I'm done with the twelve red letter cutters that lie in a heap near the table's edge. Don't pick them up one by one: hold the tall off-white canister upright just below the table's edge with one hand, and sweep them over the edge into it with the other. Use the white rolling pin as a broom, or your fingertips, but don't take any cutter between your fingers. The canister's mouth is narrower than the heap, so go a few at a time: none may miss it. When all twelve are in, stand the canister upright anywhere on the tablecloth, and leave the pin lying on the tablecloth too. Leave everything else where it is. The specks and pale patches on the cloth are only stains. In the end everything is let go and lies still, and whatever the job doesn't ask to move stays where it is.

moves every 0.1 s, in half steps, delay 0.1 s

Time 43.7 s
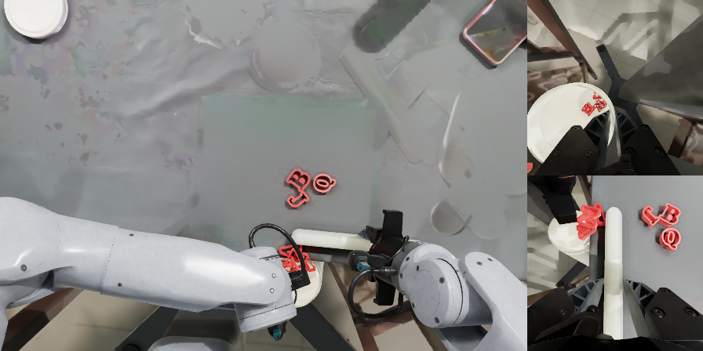C596 R531695204468595503509500600026e587582157 L494712179504595469405494470005e420627215

hold
hold
hold
R498500474 L498500500
R495500450 L496500500
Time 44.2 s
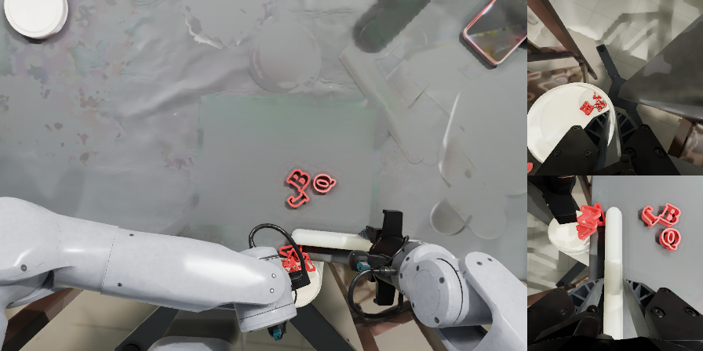C596 R531695204468595503509500600026e587582156 L494712179504595469405494470005e420627215

R495500458
R499500484
hold
hold
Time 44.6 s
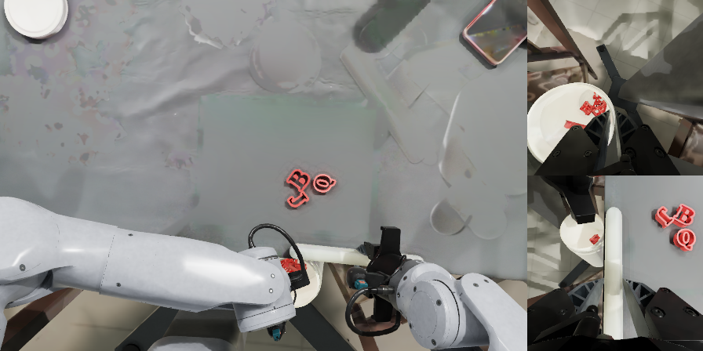C596 R530695198468595503509500600026e587581152 L494712179504595469405494470005e420627215

hold
hold
hold
hold
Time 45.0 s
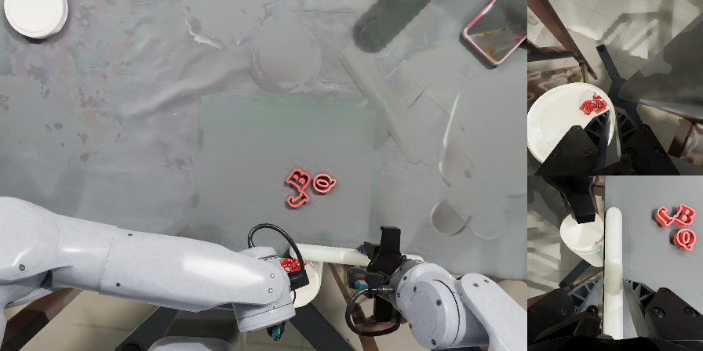C596 R530695198468595503509500600026e587581151 L493712179504595469405494470005e420627215

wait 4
R516500501 L508500493
R532500502 L515500485
R563500508 L522500492
R583498512 L522500504
R580498521 L515500507
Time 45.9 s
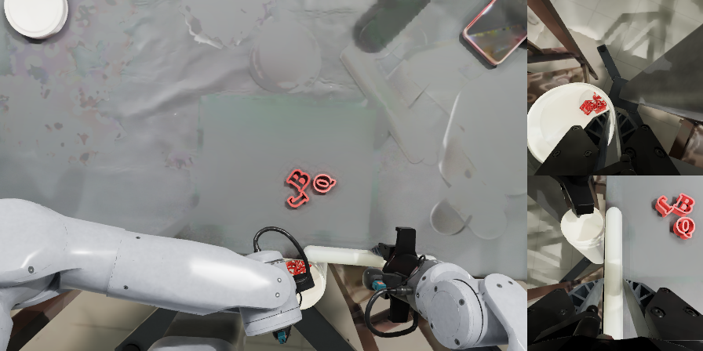C596 R538695198467594502508501600026e586581149 L496712178504595470405494470005e422627215

R564498526 L508498501
R538498554
R519498577
R509498596
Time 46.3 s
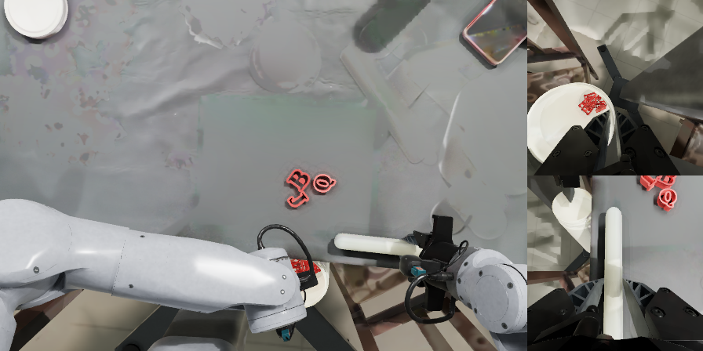C596 R549695205468595502510501600026e586581150 L497712178504595469405494470005e423627215

R507498598
R507498600
R505498600
R502498592
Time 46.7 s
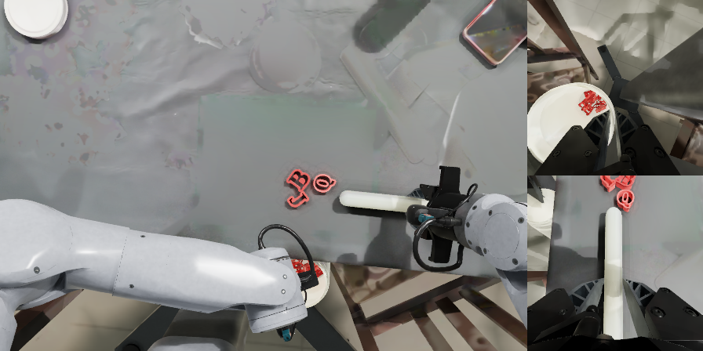C596 R551695223468595502510501600026e587583165 L497712178504595469405494470005e423627215

R500498584
R480498556
R458498533
R431500513
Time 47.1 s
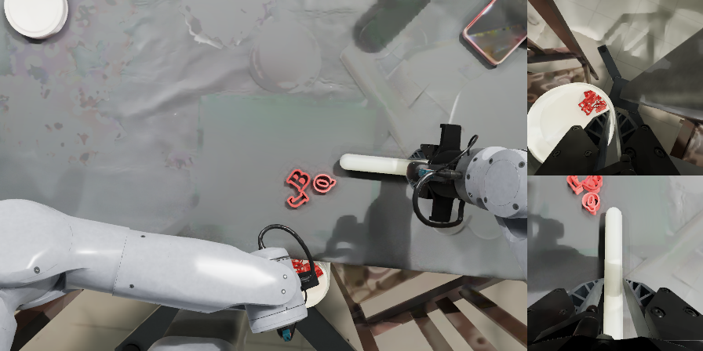C596 R550695236468595503510500600026e584584177 L497712178504595469405494470005e424627215

R414498506
R425498493
R447500488
R477502463
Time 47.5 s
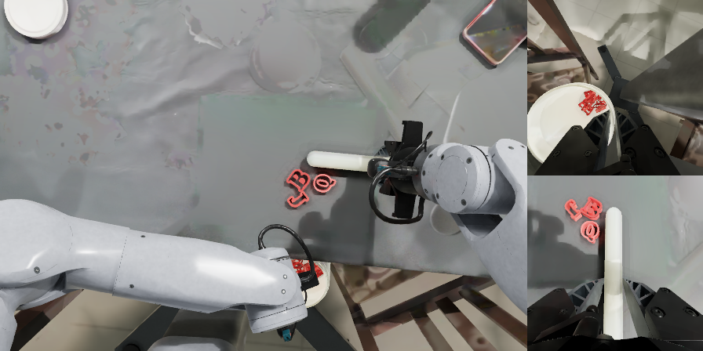C596 R537695237468595503509500600026e583585180 L497712178504595469405494470005e424627215

R496500444
R511502431
R511500429
R511500429
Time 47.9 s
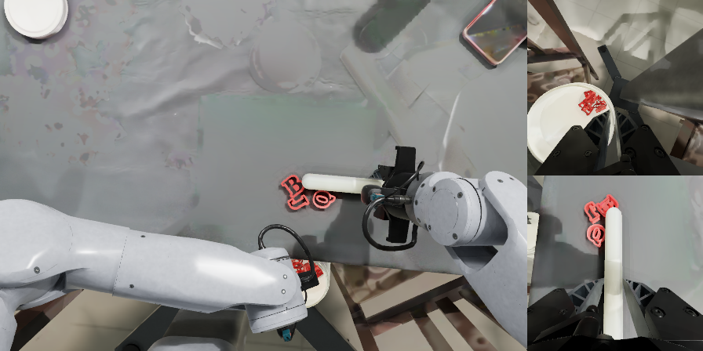C596 R536695226468595503508500600026e585584173 L497712178504595469405494470005e424627215

R511500431
R509500431
R509498431
R508498441
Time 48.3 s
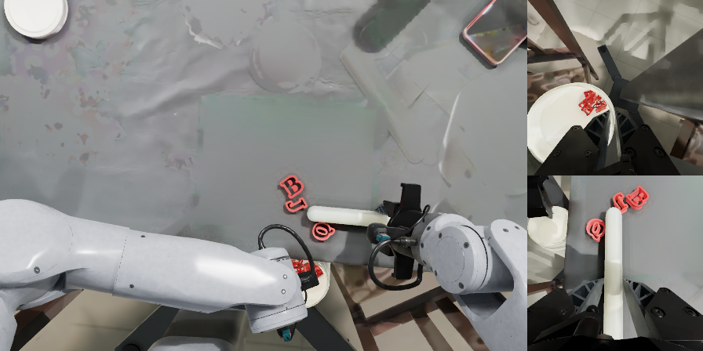C596 R538695213468595503508500600026e587583161 L497712178504595469405494470005e424627215

R507500453
R502500476
R499500492
hold
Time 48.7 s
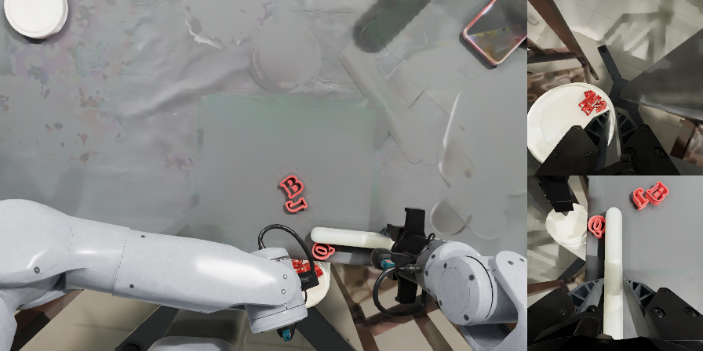C596 R539695205468595503509500600026e587582153 L497712178504595469405494470005e424627215

hold
L506500494
L511500487
L523500486
L529500488
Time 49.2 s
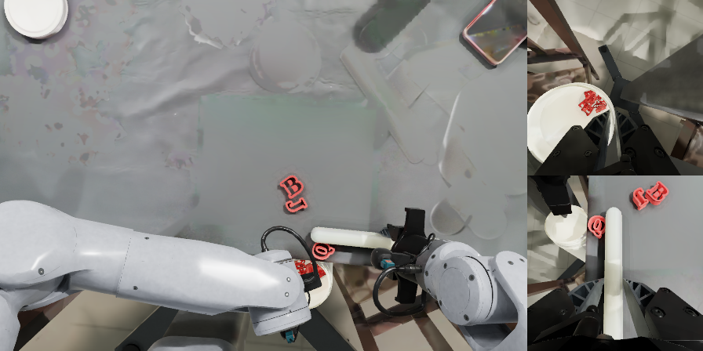C596 R539695205468595503509500600026e587582153 L499712178504595470405495470005e425628214

L526500498
L516500505
R497500458 L506500504
R494498416
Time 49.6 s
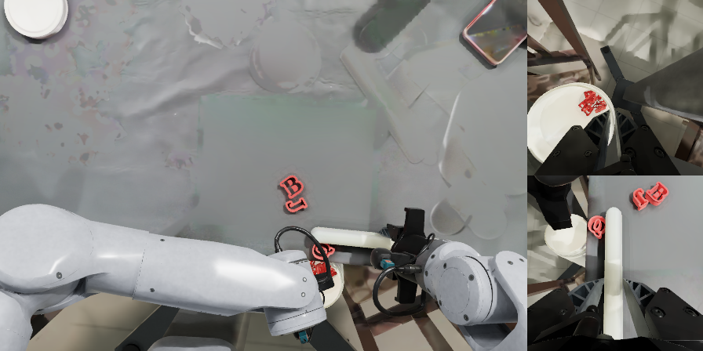C596 R539695204468595503508499600026e587581152 L504712178504595469405495470005e429628213

R497500430
R500500474
R503500514
R504500530
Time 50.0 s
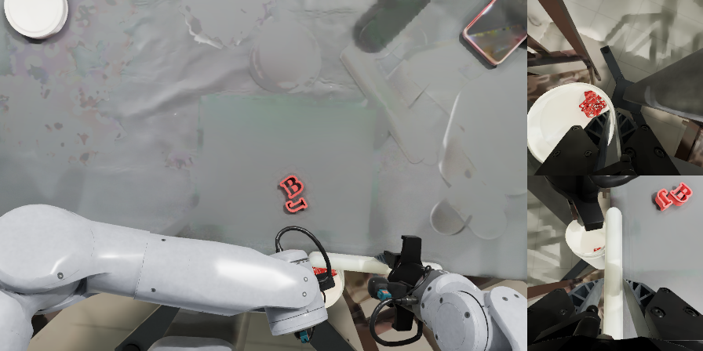C596 R538695195467595503509500600026e586580146 L504712178504595469405494470005e430628213

R508500564
R510500588
R511498599
R511498599
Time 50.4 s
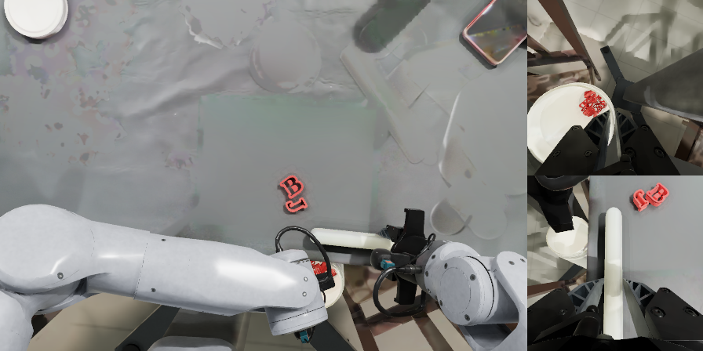C596 R539695207467594502510501600026e587582155 L504712178504595469405494470005e430628213

R511498599
R509498600
R508500594
R506500588
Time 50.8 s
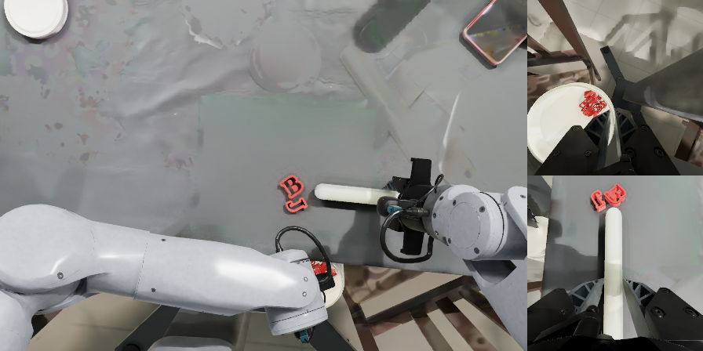C596 R541695226467594502509501600026e586584170 L504712178504595469405494470005e430628213

R486498559
R464498535
R439500514
R418500504
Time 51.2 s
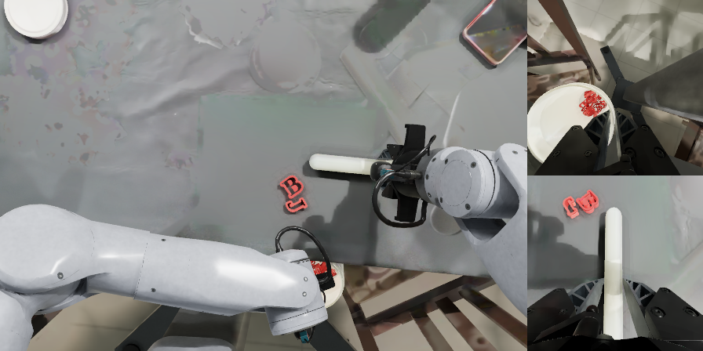C596 R537695236468595503510500600026e583585180 L504712178504595469405494470005e430628213

R427500493
R449500487
R475502464
R486500443
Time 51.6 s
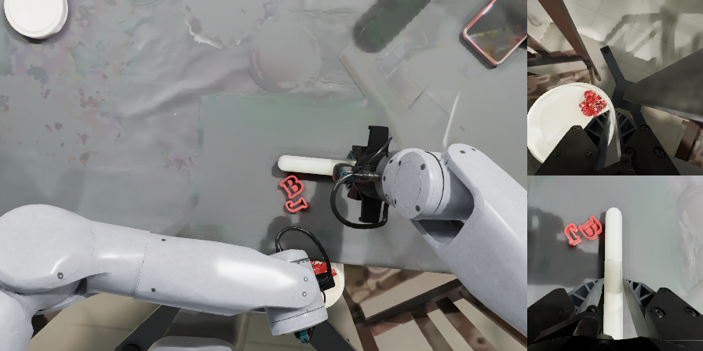C596 R525695235468595503509500600026e582586183 L504712178504595469405494470005e430628213

R497502428
R499502428
R500502440
R499500454
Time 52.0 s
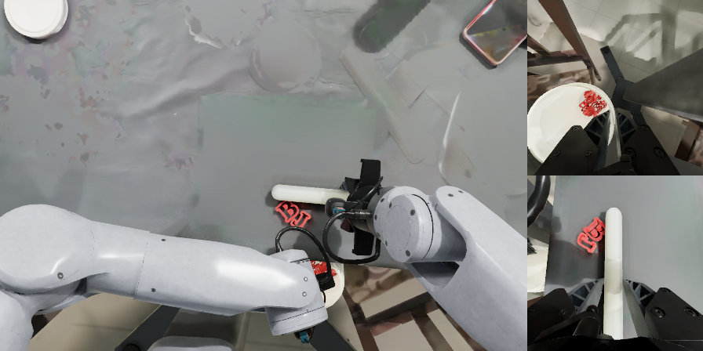C596 R523695222468595503508500600026e585585176 L504712178504595469405494470005e430628213

R500500476
R503500490
R504502498
hold
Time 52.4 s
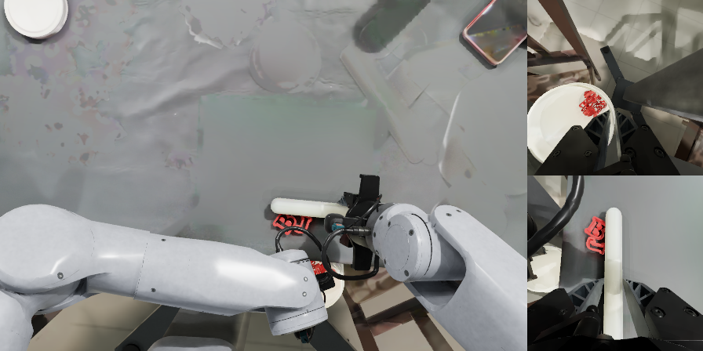C596 R522695218468595503509500600026e585585172 L504712178504595469405494470005e429628213

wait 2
R504500502 L488500495
R506500504 L477500492
R509498507 L462502495
R511498509 L452502499
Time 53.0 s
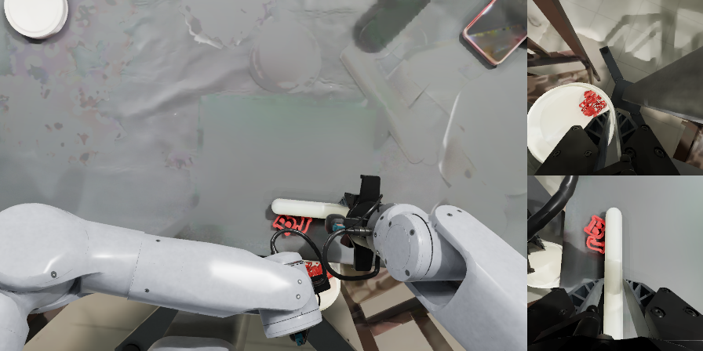C596 R523695217468595502509501600026e585585172 L501712177504595469405495470005e427628213

R509498509 L461502509
R509498509 L473502516
R509500485 L487500511
R511500461 L494500502
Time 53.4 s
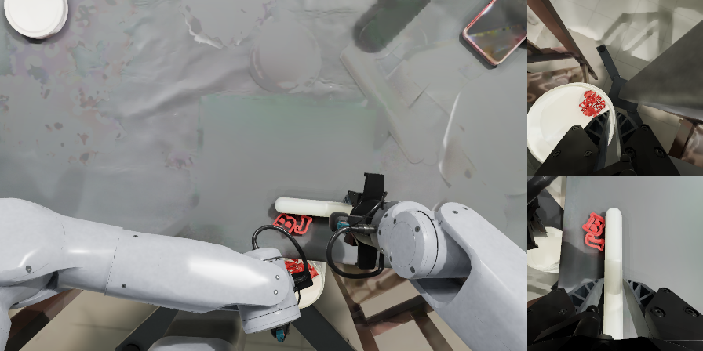C596 R525695218468595503509500600026e586585171 L495712178504595469405494470005e421627215

R510500439
R511500433
R510500443
R507500455
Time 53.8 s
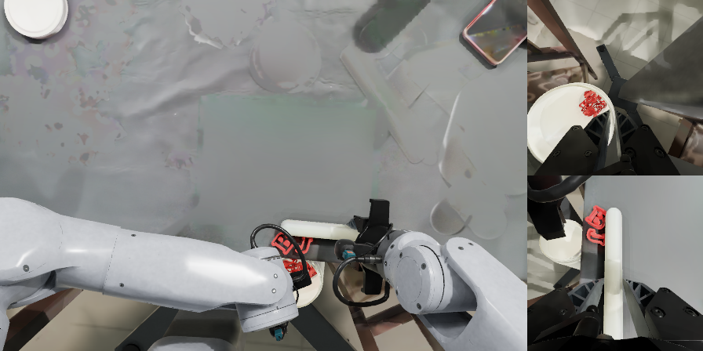C596 R527695207468595503508500600026e587583162 L494712178504595469405494470005e421627215

R502500478
R501500490
hold
hold
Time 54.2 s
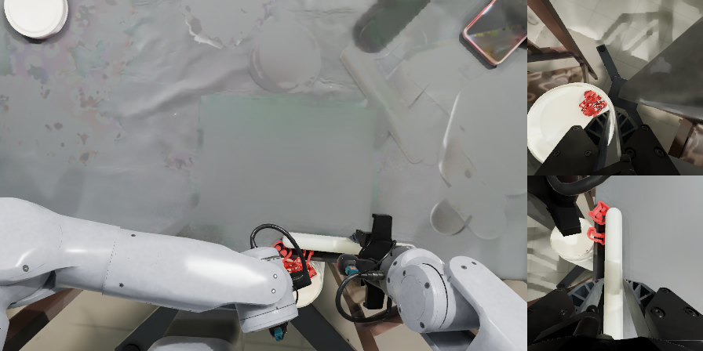C596 R527695203468595503509500600026e587583158 L494712178504595469405494470005e421627215

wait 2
R508498505 L496500500
R519496513 L492500501
R524498506 L494500502
R522502496
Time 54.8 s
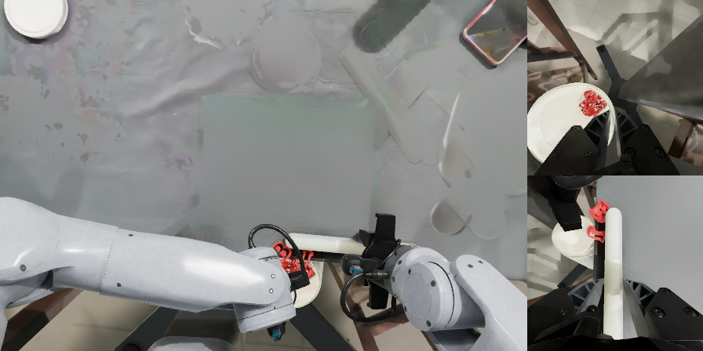C596 R529695203467595502508501600026e587582157 L494712178504595469405494470005e420627215

R510502473
R503502456
R498500468
R499500488
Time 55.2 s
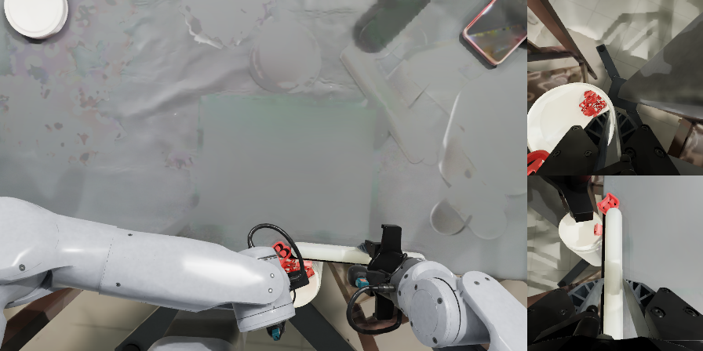C596 R531695198468595503509500600026e587581152 L493712179504595469405494470005e420627215

hold
hold
hold
hold
